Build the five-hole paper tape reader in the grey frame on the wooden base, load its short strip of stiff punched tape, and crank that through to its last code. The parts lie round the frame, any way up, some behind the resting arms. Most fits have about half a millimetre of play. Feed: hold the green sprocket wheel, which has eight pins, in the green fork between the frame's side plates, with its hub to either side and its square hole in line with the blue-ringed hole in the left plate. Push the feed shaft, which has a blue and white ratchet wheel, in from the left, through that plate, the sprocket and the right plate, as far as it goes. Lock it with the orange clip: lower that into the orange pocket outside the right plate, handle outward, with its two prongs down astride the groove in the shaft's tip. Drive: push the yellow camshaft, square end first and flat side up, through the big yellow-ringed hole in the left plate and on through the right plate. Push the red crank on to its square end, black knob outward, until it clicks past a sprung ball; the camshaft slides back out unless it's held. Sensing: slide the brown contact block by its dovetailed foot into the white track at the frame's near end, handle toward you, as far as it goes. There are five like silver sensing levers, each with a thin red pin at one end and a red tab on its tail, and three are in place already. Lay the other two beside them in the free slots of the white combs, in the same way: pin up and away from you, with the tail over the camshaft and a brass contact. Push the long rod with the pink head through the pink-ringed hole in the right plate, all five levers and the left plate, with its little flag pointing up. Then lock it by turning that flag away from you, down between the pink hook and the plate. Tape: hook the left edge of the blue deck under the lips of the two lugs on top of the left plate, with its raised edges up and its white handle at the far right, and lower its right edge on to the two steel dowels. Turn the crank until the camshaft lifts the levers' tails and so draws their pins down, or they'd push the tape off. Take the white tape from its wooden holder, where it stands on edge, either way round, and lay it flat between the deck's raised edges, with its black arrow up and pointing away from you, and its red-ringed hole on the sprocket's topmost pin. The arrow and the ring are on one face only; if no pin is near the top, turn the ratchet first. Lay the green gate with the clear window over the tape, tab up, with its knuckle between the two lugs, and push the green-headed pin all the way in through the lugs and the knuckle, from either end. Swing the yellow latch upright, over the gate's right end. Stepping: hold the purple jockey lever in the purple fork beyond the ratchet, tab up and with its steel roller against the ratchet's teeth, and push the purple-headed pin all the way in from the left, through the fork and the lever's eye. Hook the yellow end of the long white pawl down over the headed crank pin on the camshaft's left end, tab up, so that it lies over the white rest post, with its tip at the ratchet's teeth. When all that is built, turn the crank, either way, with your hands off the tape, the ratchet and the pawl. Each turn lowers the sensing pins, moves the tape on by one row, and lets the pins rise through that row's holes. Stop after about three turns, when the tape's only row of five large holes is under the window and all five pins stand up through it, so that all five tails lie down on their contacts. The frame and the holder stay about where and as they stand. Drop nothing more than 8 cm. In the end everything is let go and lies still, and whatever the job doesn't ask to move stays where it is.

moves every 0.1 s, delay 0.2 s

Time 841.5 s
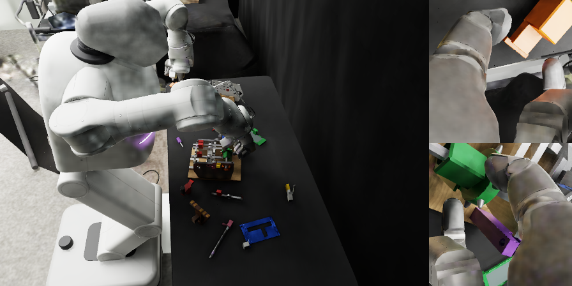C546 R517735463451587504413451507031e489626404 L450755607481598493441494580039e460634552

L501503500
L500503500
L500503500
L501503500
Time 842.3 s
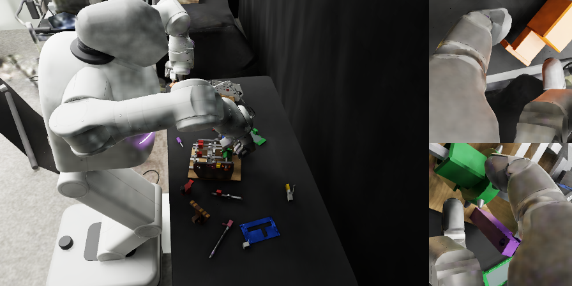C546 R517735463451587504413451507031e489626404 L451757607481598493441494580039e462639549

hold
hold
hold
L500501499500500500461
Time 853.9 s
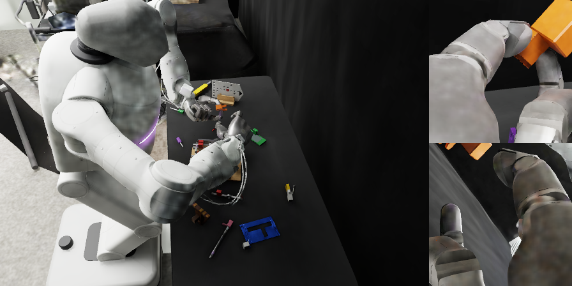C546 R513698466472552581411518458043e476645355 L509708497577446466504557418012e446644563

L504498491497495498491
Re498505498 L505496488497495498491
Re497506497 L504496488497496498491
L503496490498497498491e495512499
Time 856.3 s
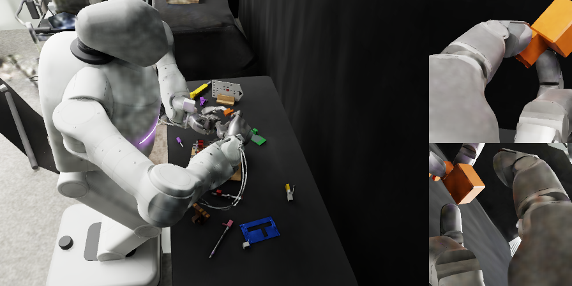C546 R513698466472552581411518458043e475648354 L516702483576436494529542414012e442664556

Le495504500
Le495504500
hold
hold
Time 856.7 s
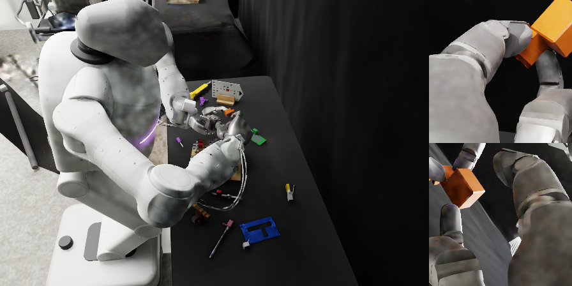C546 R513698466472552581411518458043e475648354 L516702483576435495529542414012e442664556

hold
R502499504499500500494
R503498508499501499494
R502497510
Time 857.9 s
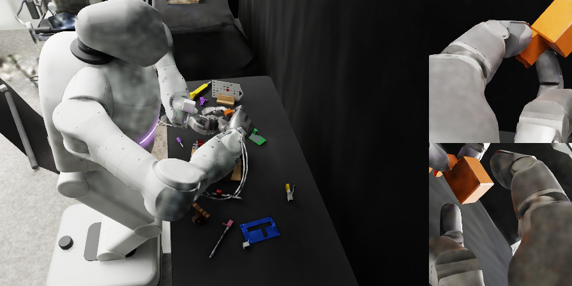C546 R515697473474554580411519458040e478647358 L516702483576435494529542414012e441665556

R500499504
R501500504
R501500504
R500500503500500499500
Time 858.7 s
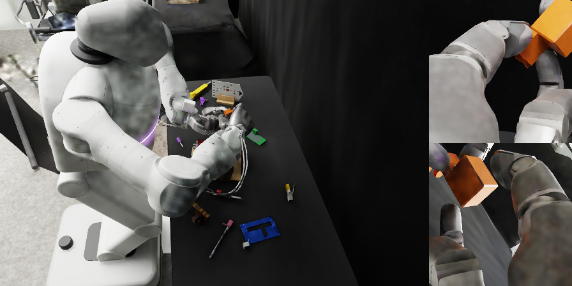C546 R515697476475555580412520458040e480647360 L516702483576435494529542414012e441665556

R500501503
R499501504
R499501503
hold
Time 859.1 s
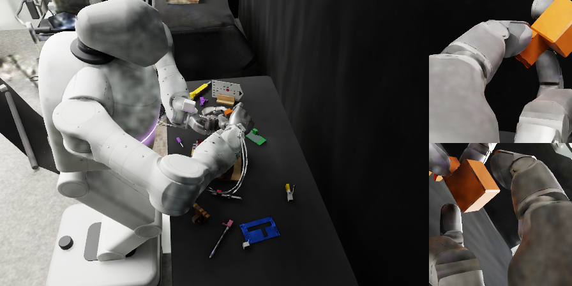C546 R515697477475555579412520458040e480648361 L516702483576435494529542414012e441665556

hold
R500500501500500500462
R500500500500500500462
R500500500500500500481
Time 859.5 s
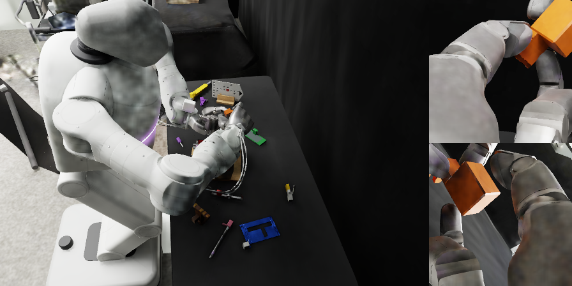C546 R515697477475555579412520458022e480648362 L516702483576435494529542414012e441665556

R500500500500500500481
R500500500500500500481
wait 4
L501500500500499500522
L501500500500499500522
L500500500500500500515
hold
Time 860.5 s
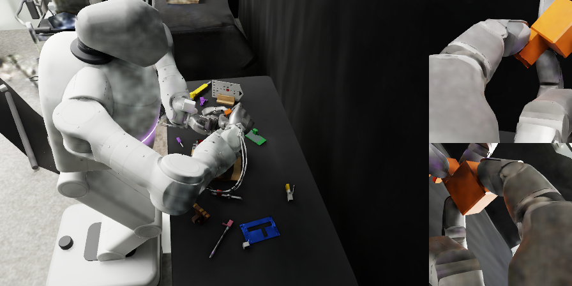C546 R515697477475555580412520458022e480648362 L516702483576435495530542414026e441665556

hold
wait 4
L496501499
L492502498
L491502498
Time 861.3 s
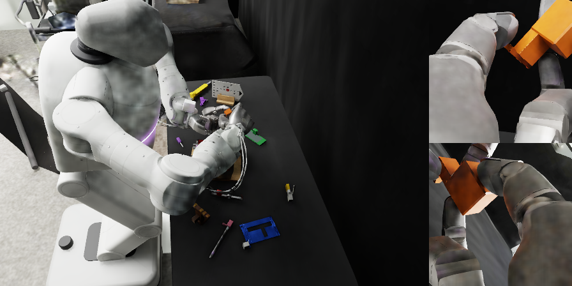C546 R515697477475555580412520458022e480648362 L516702483576435494530542414028e441665556

L492502498
L493502498e489507501
L494501499e488508502
L494503499
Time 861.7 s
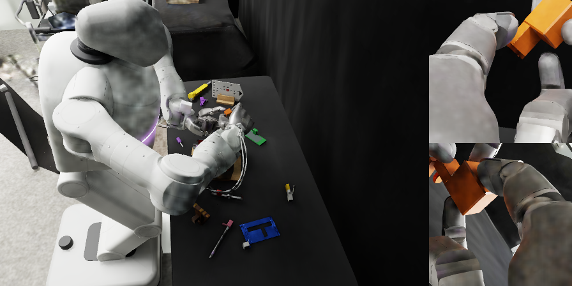C546 R515697477475555580412520458022e480648362 L512703482576435494530542414028e440666556

L495501499
L495501499
L496501499
L497501499e490506501
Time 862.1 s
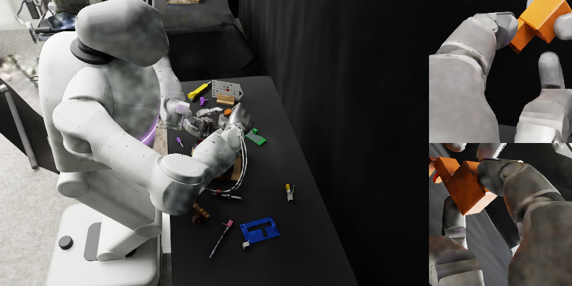C546 R515697477475555580412520458022e480648362 L510704481576435494530542414028e437668557

L497501499e489507501
L495502499
L496500499
L497501499
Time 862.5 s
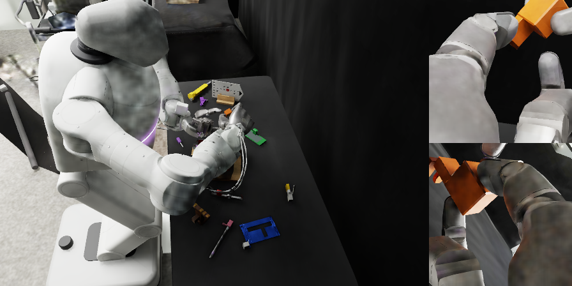C546 R515697477475555580412520458022e480648362 L508704481576435494530542414029e434670557

L497501499
L497501499e492505500
L496501499e490505500
L496502499
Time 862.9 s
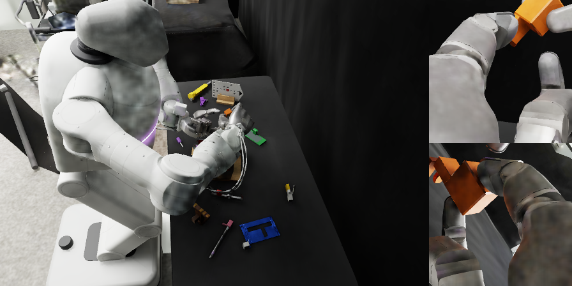C546 R515697477475555580412520458022e480648362 L507704481576435494530542414029e433670557

L497501499
L497500499
L498500500
hold
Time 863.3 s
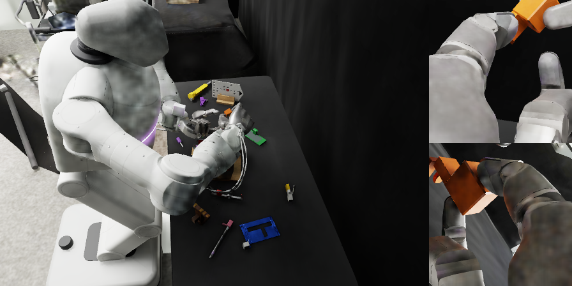C546 R515697477475555580412520458022e480648362 L506705480576435494530542414029e431671557

hold
hold
R500500498501502503490 L498502505502502502532
R500500495503503506490 L496505510505504505532
R500500494504504507490 L497506513506503506514
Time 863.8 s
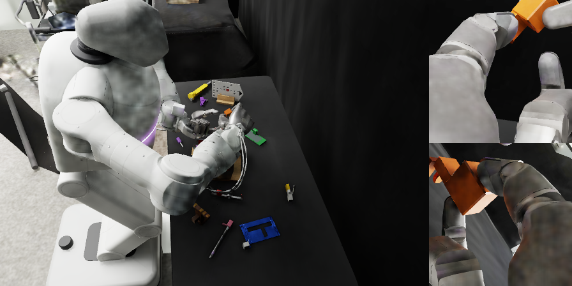C546 R515697477475554580411519459022e480648361 L505705481576436492528543414046e430670558

R499500495504504507490 L497506513506503506500
R500500497502502505490 L499504508503502504500
R500500497502502504490 L499504509503502504500
R500500495503503506490 L497505511505503505500
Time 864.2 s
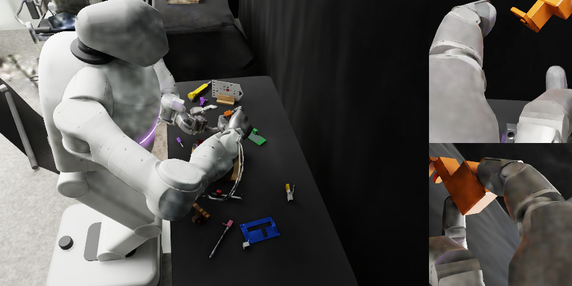C546 R515697475474548584408513464022e478650359 L504707485580443484521551417059e428665563

R499501495504504507490 L497506513506503505500
R499501495504504507490 L497506513506504506500
R500501496502502505490 L498503509504502504500
R500501496502502505490 L499503509504502504500
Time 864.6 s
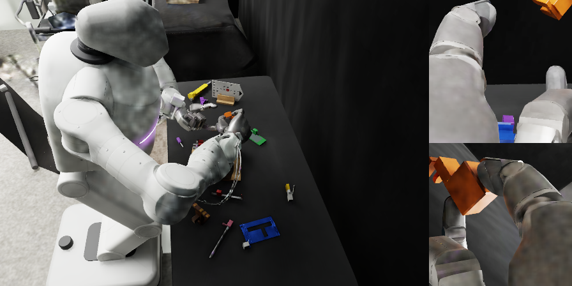C546 R515698473474541588405505470022e477652357 L502710490584451475511560421060e426659567

R500501495503504506490 L497506511505503505500
R499502495503504507490 L497506513506503505500
R500502495504504507490 L497506512506503506500
R500501497502502504490 L499503509504502503500
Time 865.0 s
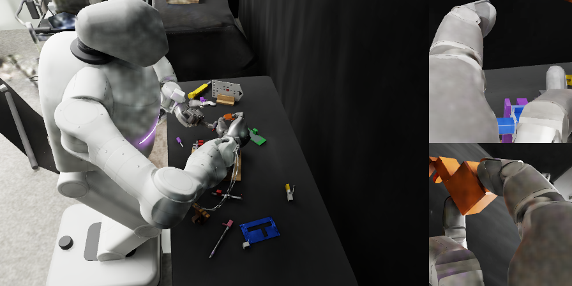C546 R515698471475535590403497474022e475654356 L501712494585459467503566425060e424654570

R500501496502502504490 L498503508504502503500
R500502495503504507490 L497505510506503505500
R499503495503504508490 L497505513506503505500
R500502494503504507490 L497505513506503505500
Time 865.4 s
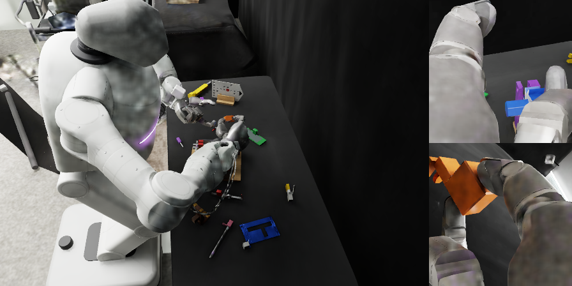C546 R514699469476529593403490478022e473655354 L499713498586467461496572431060e421649572

R500501496502503504490 L498503508504502504500
R500501497502503504490 L498503508504502503500
R500502495503504507490 L497505511506503505500
R499503494504504507490 L497505512507503505500
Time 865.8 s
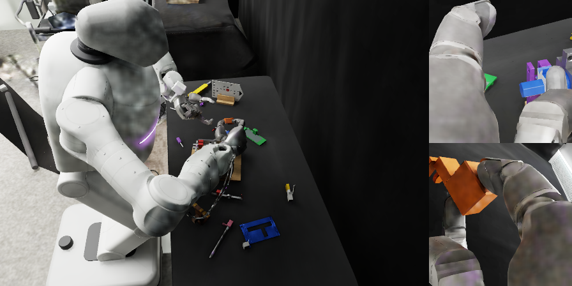C546 R514700468479523595403482483022e471657352 L498715502586476455488576436060e419644574

R499502495504504507490 L497505512507503504500
R500503495503504508490 L496505512507503505500
R500503494503504507490 L496505512507503505500
R500503494503504507490 L497505512507504504500
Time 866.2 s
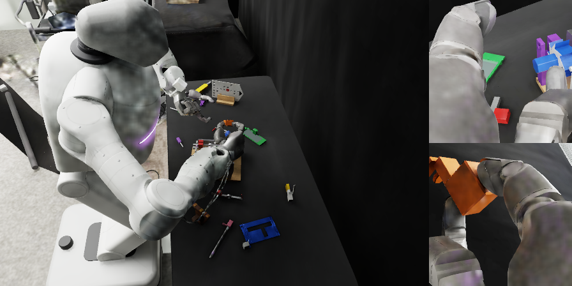C546 R514701465483516597405472488022e469659351 L497718508585488449479581446060e416640575

R500503494503504507490 L497505512507504504500
R499503494503504508490 L497505512507503505500
R500503494503505508490 L496505512508503505500
R500503494503505507490 L496505512508503504500
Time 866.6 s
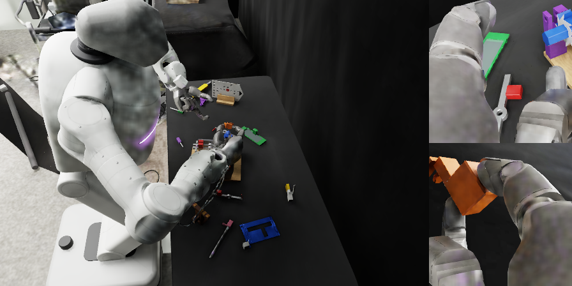C546 R514702463487509599408462492022e467660349 L495720513583500444470585456060e414637576

R499503494503504507490 L497505511507503504500
R500504494503504507490 L497505511507503504500
R500504494503504508490 L497505512508503504500
R499504494503504508490 L497505512508503505500
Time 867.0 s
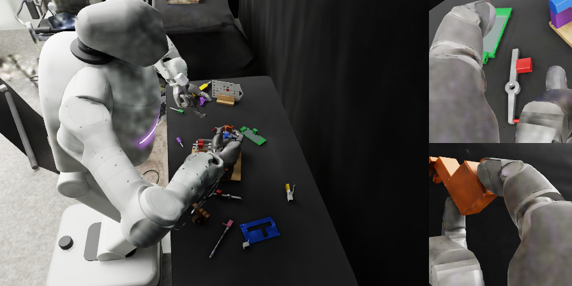C546 R514703460493504600412452496022e465661347 L493723518579512440463587468060e412634576

R499503495502504507490 L498504511507502504500
R500503495502504507490 L498504511507502503500
R500505494503505508490 L496505512508503504500
R500505494503505508490 L496505512509503505500
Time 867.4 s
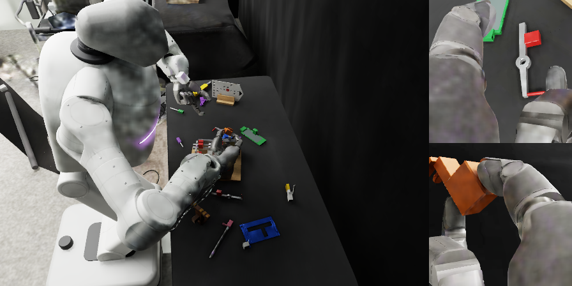C546 R514705458499499600418442499022e463662346 L492725522576524439456588479060e411633576

R500504494503504507490 L498505511508502504500
R499504494503504507490 L498504510507502503500
R499504494502504508490 L497505511508502504500
R500504494502504508490 L497505512508502504500
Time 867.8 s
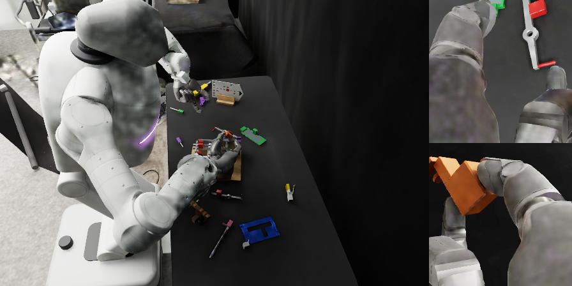C546 R513707455507495600426433502022e461663345 L490727527571536440450586492060e411632576

R500504494503504507490 L497504511507502504500
R500505494503505507490 L497505511508502504500
R500505494502505507490 L497505511508502504500
R499505494502504508490 L497505511508502504500
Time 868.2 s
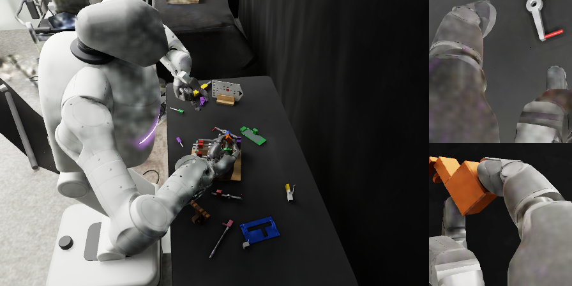C546 R513709453514492599435424503022e459663344 L488730532567548443445583504060e411631576

R499505494502504508490 L497505511508502503500
R500505494502504507490 L497505511508502503500
R500505494503504507490 L497505511508502504500
R499506494503505508490 L497505511509501504500
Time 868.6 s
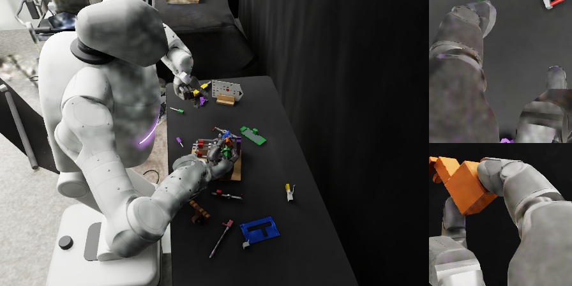C546 R513711450521491597444417505022e457664343 L487732537562558448440579516060e412631576

R499505495502504508490 L497504511508501503500
R500505494502504507490 L497504510508501503500
R500506493502505507490 L497505511509501504500
R499506494502505508490 L497505511508502504500e510497499
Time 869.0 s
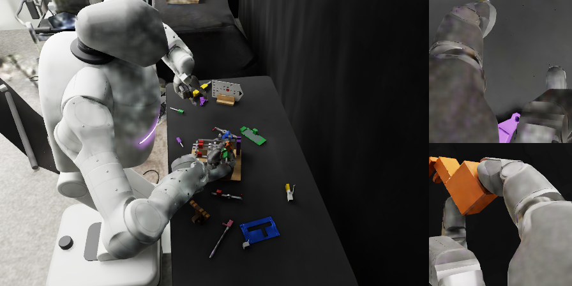C546 R513713448529490595454411505022e455664342 L485734542558568455436572527060e413632576

R500505495502504508490 L497504511507501503500e510497499
R500506494502504507490 L502501511508500502500
R499507493502504508490 L498505511509500504500
R499506493502504508490 L498505511509501504500
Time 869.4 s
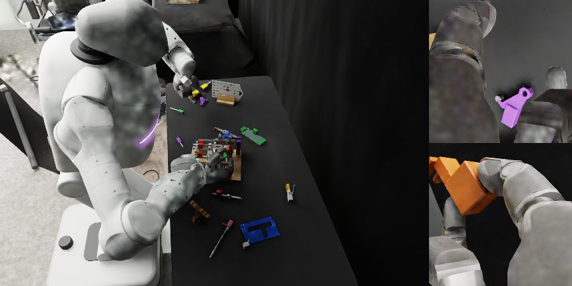C546 R513716445536491593466406504022e454664341 L483736547553576463433565537060e418630575

R500506494502504507490 L501502510508501502500
R500507495502504507490 L504499510508501501500
R499507494502505508490 L500503511509500503500
R499507493502505508490 L501503512510500503500
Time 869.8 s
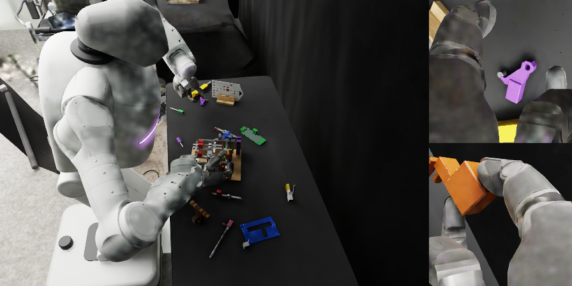C546 R513719443543493590477403503022e452664340 L481739552548583473430555545060e427626573

R500506494502504507490 L500503510508501503500
R500508495502504508490 L499503509508501503500
R499510495502504508490 L497504511509499503500
R499510495502504508490 L499504510509500503500
